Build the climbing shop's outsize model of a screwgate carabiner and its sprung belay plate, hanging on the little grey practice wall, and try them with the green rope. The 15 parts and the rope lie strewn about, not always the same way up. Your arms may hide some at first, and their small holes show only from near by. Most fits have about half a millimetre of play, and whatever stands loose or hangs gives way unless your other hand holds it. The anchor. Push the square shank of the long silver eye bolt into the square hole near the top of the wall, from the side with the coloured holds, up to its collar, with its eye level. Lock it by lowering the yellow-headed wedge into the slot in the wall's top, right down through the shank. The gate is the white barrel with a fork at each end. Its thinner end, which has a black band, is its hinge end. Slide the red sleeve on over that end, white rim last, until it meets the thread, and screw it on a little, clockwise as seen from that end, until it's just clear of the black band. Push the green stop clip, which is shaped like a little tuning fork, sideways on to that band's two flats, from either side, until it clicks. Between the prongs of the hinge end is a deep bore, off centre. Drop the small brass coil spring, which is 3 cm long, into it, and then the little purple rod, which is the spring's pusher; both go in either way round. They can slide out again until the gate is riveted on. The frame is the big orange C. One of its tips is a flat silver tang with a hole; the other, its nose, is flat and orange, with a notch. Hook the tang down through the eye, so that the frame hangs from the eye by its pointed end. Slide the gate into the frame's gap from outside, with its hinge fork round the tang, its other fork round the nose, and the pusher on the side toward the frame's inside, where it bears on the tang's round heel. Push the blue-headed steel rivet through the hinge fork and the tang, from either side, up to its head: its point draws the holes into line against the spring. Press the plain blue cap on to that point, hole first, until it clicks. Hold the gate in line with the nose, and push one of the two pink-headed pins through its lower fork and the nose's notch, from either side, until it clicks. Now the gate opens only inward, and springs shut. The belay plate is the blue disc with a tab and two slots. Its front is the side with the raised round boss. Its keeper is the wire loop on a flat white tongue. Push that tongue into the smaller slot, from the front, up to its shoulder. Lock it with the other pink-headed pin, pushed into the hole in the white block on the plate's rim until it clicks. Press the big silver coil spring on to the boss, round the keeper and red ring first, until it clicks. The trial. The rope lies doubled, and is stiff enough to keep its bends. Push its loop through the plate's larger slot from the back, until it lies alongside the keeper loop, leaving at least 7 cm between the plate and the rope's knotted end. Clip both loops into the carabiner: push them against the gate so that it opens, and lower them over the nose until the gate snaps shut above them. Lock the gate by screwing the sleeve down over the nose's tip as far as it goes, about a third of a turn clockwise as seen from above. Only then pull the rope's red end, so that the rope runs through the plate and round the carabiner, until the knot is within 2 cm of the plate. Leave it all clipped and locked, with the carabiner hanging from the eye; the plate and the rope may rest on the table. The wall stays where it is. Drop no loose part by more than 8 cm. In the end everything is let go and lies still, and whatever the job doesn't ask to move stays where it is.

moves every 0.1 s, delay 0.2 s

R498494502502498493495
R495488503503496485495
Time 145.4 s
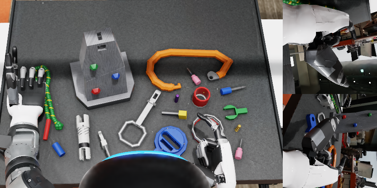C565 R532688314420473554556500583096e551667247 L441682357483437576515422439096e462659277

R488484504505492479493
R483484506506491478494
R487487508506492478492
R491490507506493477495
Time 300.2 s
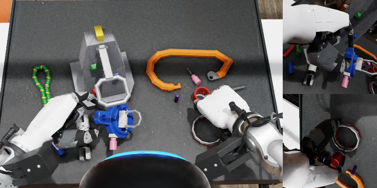C565 R547705326500600501449499586087e581642267 L489679320590540514503525403026e449662244

R500510496
R500510497
R500508496
R499505496
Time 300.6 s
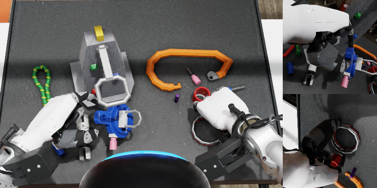C565 R548707326500600501449499586087e580643267 L489679320590540514504525403026e449662244

R499503497
R499503496
R499503496
R498503496
R498503496
R498503496
R498504494
R497505492
R497504494
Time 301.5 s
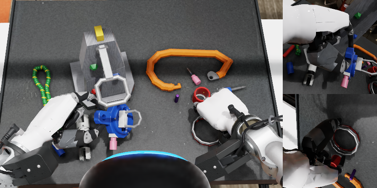C565 R548708326500600501449499586087e580643267 L489679320590540514504525403026e449662244

R497502496
R497502497
R498502497
R498502497
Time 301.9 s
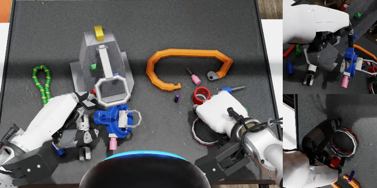C565 R547709325500600501449499586087e580643266 L489679320590540514504525403026e449662244

R499502497
R498502497
R498502497
R499502497499499501460
R499502497499499501460
R499502496499499501460
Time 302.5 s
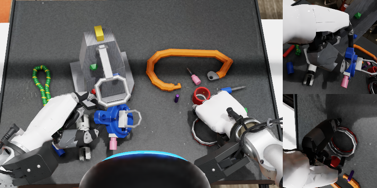C565 R547709325500600501449499586079e580643266 L489679320590540514504525403026e449662244

R500502497499499500460
R500502497499499500460
R500502497
R500502497
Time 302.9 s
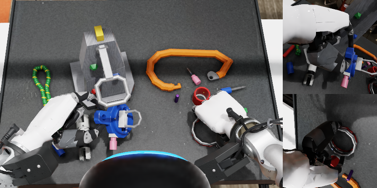C565 R547709325499600501448499585071e580643266 L489679320590540514504525403026e449662244

R500502497
R500502497
R500502497
R501502497
R501501498
R501501498
R501491498
R501481498
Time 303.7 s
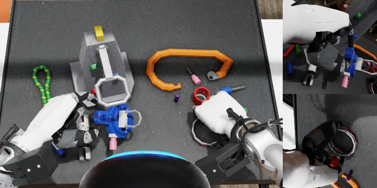C565 R547709325499600501447498585071e580643266 L489679320590540514504525403026e449662244

R499472500
R496468503
R497478502
R497487503
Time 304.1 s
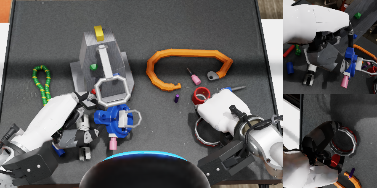C565 R548703323501600499447501585071e582640266 L489679320590540514504525403026e449662244

R497494503
R499496503
R499496503
R499496503
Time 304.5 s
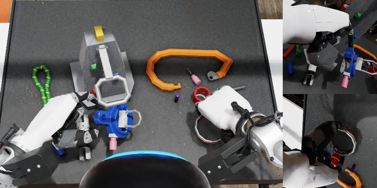C565 R547700323500600500447501585071e583639265 L489679320590540514504525403026e449662244

R499496503
R499496503
R499497503
R500498502
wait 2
R500484491502501508490
R500469481503501515490
R493460479505501521490
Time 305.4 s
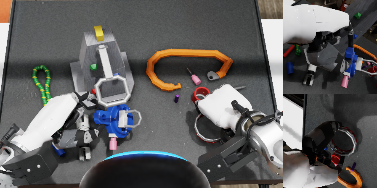C565 R548699323498600500448499585071e584636263 L489679320590540514504525403026e449662244

R481459484506500524490
R476464489506500525490
R476468491506500525490
R473473494506500525490
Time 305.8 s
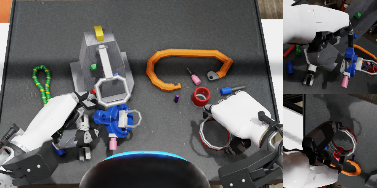C565 R546687315475597504452483586071e588628256 L489679320590540514504525403026e449662244

R473476496505501524490
R470480499504501523490
R468484500504501523490
R465490502503501523490
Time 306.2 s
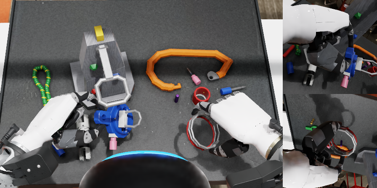C565 R538679314452587510458467585071e588627253 L489679320590540514504525403026e449662244

R467495503503501520490
R476500502501501514490
R481504502501500509490
R484506503500500507490
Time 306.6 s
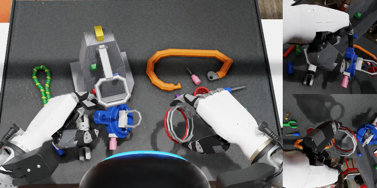C565 R525674316429569515472453583071e586636253 L489679320590540514504525403026e449662244

R484507502500500507490
R487507501500499505490
R489506500500499504490
R490505500500499503490
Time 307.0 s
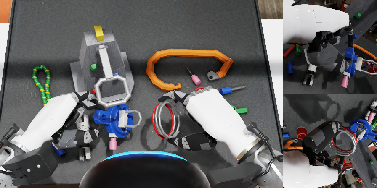C565 R520675318424563517477449583071e584642254 L489679320590540514504525403026e449662244

R491505499499499504490
R490504499500499504490
R490504499500499504490
R492504498
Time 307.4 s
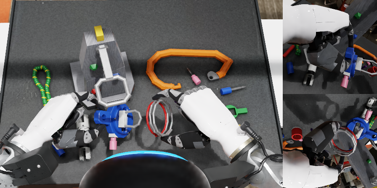C565 R518675319422560517478448583071e582645255 L489679320590540514504525403026e449662244

R495503497
R497503496
R496502496
R496502496
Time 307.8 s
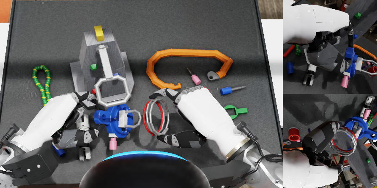C565 R516676320420558517480447583071e581646256 L489679320590540514504525403026e449662244

R497502496
R497502496
R497501497
R497502496
R497502496
R497502496
R497502496
R497502496
R497501497
R498501498
R499501498
hold
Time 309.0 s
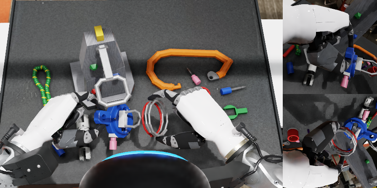C565 R516676319420558517479447582071e581647256 L489679320590540514504525403026e449662244

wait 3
R497502500
R494503501
R493505501
R494506503
R497505502
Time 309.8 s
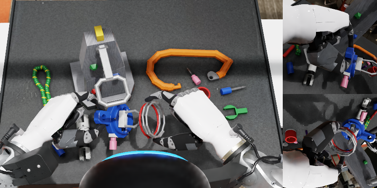C565 R514677319419557516479447583071e580648256 L489679320590540514504525403026e449662244

R496504503501501499490
R496504503
R494505503
R494505503
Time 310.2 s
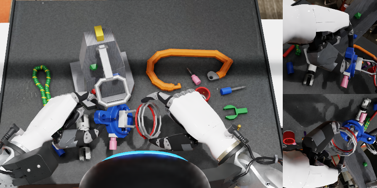C565 R512679319420557517480447582071e579649256 L489679320590540514504525403026e449662244

R496504503
R496504503500501500490
R495504503
R493504503
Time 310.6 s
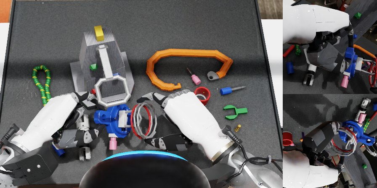C565 R510680319420557517480447583071e577651257 L489679320590540514504525403026e449662244

R493505503
R496504502
R496504502
R495504502
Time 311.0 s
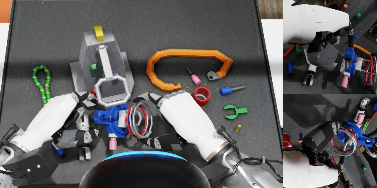C565 R508681320419557517481447583071e576652258 L489679320590540514504525403026e449662244

R493504503
R495503502
R495503502
R495503502
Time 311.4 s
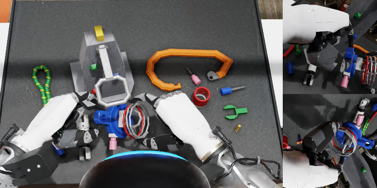C565 R507682320420557517481447583071e575654258 L489679320590540514504525403026e449662244

R494504502
R495504502
R495504502
R495504502
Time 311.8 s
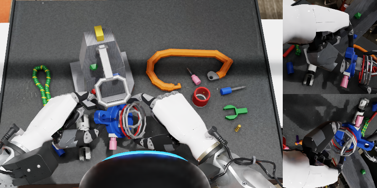C565 R505684321420557517481447583071e573655259 L489679320590540514504525403026e449662244

R496503502
R496502502
R498501502
R498501501
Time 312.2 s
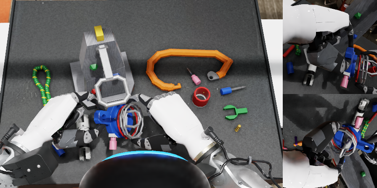C565 R504685321420557517481447583071e572655259 L489679320590540514504525403026e449662244

hold
R498499501
R498499500
R498499500
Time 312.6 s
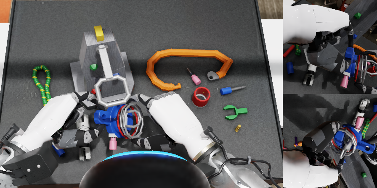C565 R504686321420557518481448583071e572656260 L489679320590540514504525403026e449662244

R498499500
R498499500
R498499500
R498499500
R498499500
R498499500
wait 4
R499499501501501502490
R499499502501501503490
R500500502501501503490
R501502501
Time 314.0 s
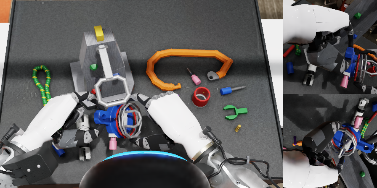C565 R503685321419555519482446582071e572656260 L489679320590540514504525403026e449662244

hold
hold
hold
hold
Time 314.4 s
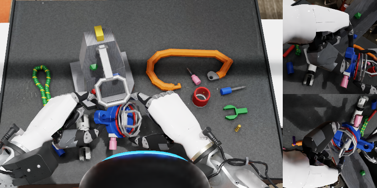C565 R503685322418555519483446582071e571656260 L489679320590540514504525403026e449662244

R501501499
R501502499
hold
R501502500
hold
